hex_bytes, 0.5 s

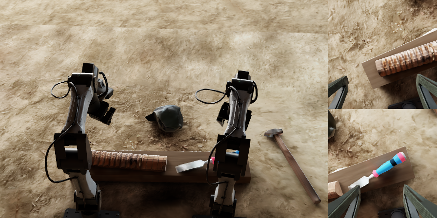R 247 1017 1092, -1 95 30, 92 12 -36, 63. L -248 1003 1125, 4 93 36, 91 11 -41, 98. Camera 1266, 0 65 76, 100 0 0

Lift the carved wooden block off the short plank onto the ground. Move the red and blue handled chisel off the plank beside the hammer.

72A7F29D67086B5C455F07B89DF9967276CCC4A000
